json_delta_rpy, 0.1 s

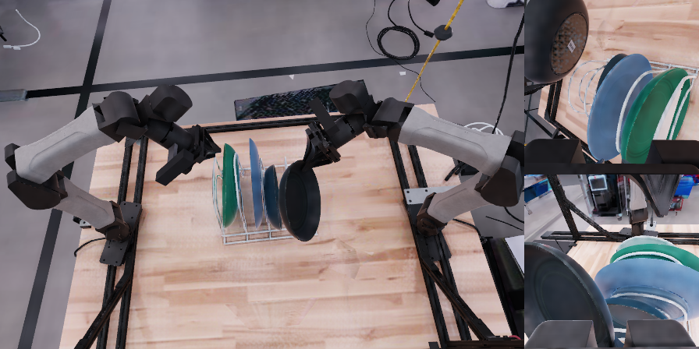R 90 -102 257, -37 84 -40, 93 33 -16, 3. L 120 120 306, -15 -61 -78, -27 78 -56, 19. Camera -298 -56 1028, 43 7 -90, 0 -100 -8

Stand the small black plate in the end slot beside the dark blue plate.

{"right": {"position": {"x": 11.1, "y": 4.0, "z": 9.3}, "rotation": {"roll": 3.5, "pitch": -1.0, "yaw": 1.3}, "grip": 0.00}}
